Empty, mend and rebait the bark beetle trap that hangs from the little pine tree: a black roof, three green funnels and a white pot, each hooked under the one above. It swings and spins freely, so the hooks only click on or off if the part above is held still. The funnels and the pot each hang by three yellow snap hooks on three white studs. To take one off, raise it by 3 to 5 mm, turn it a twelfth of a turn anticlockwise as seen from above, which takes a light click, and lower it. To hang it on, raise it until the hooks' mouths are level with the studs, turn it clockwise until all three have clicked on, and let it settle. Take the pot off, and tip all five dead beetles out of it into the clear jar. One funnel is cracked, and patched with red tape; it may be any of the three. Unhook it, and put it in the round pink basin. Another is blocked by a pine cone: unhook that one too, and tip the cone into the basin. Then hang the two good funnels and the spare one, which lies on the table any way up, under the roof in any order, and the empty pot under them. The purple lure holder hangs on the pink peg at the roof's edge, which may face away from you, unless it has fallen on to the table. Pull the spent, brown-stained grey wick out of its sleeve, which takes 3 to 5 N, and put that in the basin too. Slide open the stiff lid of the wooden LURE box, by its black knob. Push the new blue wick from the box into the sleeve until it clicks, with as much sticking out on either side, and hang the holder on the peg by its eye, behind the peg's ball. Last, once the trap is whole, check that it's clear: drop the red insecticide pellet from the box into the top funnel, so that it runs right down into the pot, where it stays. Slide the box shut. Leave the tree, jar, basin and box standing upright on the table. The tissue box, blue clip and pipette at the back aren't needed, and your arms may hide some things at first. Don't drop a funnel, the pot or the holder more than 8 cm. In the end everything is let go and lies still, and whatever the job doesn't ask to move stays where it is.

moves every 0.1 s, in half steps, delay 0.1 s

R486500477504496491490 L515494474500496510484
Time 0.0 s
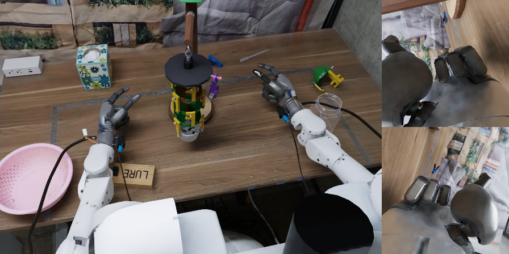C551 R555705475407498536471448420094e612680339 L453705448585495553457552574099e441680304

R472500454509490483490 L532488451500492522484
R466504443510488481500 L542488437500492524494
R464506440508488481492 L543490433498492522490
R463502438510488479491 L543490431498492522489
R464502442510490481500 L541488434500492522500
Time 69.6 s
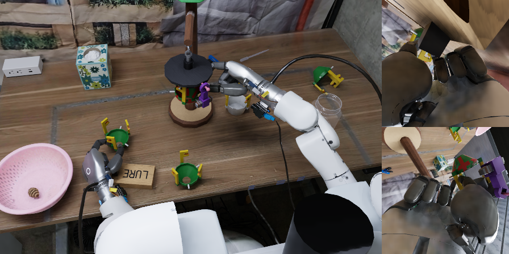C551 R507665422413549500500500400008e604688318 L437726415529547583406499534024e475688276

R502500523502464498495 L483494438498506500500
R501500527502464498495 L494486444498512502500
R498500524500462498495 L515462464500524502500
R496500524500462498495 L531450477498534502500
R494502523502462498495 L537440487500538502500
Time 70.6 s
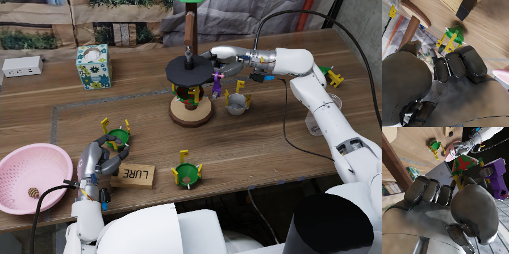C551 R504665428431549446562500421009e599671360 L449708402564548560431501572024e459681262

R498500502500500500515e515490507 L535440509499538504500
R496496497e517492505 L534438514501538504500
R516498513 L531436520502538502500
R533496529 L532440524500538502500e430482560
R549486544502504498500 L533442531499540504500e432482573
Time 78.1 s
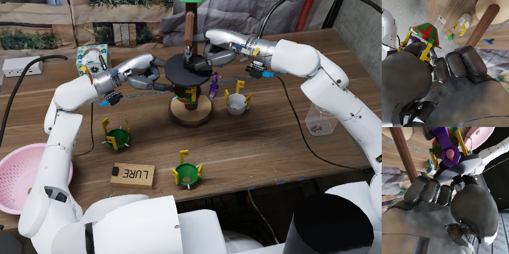C551 R497645421427566484522500402023e620667354 L486664422582551474530501595008e428663323

R500500500500504500490 L499490494502480498495
R500500500500506502490 L498492487502476498495
L497494483502476498495
R500500500500504500490 L499496484502476498495
R500500500498506500490 L501496484500476498495
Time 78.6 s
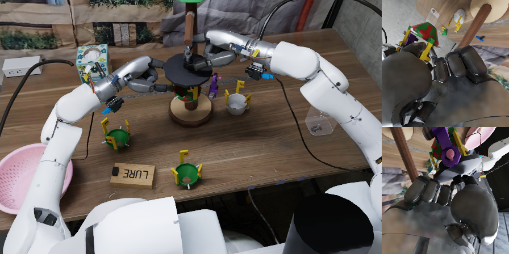C551 R497645421426566486519501402023e619667353 L486664421585552489513500599007e424665310

R500500500498506500490 L503496484500476498495
R500500500500506500490 L503496482500476498495
L503494482500478498495
R500500500500506500490 L503492482502478498495
L505494483502474498495
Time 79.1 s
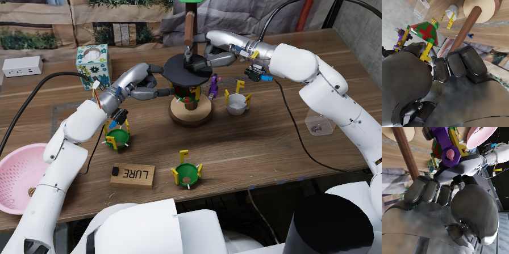C551 R497645421426566489514500401023e619668353 L486664419585552508491500600007e422665294

L505500483502472498495
L507500483501480496495
L506494487501492496495
L503490494
L500488500
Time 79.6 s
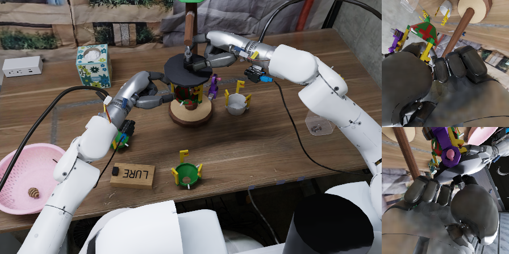C551 R497645421426566490513500401023e619668353 L487666417582552522475499597007e424666284

L500488500
L500488500
L500488500
L500488500
L500488500
L500490500
L500492500
L500494498
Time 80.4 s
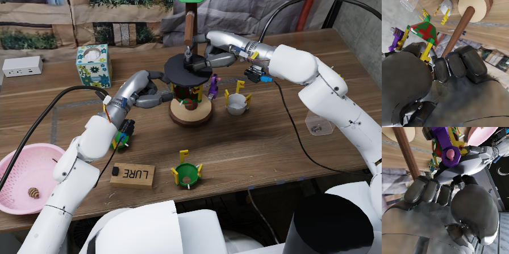C551 R497645421426566490513500401023e619668353 L487665417583552522475499597007e424666284

L500494498
L502496498
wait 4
L500510500
L500522502
L499542504
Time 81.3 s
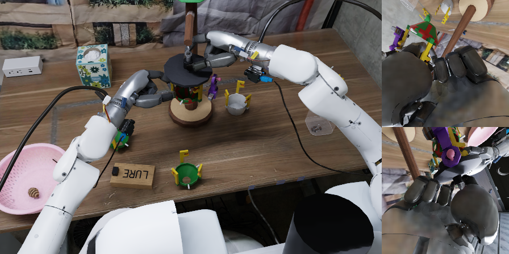C551 R497645421426566490513500401023e619668353 L487665417583551523475498597007e424667284

L498556502
L492558501
L486556499
L462542497
L442524495
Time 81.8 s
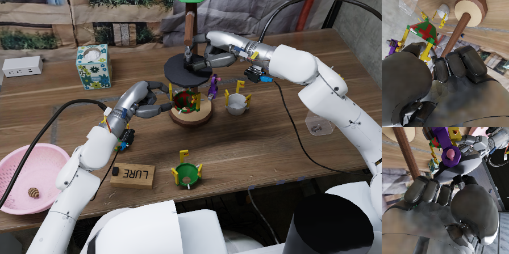C551 R497645421426566490513500401023e619668353 L485675416583551522475498597007e426668284

L424512494
L418508493
L432510493
L444512494497496504495
L452512493497496504495
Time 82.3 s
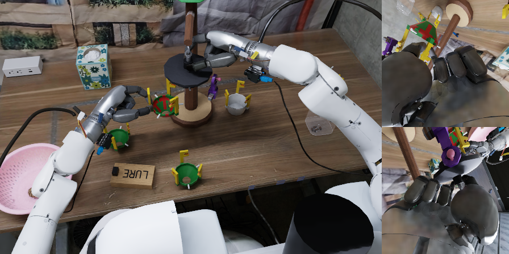C551 R497645421426566490513500401023e619668353 L470677414583551523475498597007e424665282

L449514489495492505495
L446516484493488507495
L437518476492482509495
L432518473492480511495
L430522471492480513495
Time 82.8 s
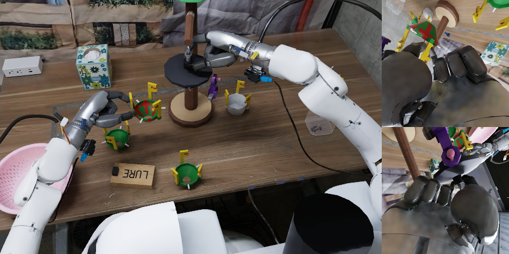C551 R497645421426566490513500401023e619668353 L457679411578556529466500594007e422661275

L428522470492482513495
L429522468492482511495
L426522470492480511495
L451516479493486507495e498478469
L451514479493486507495e499478471
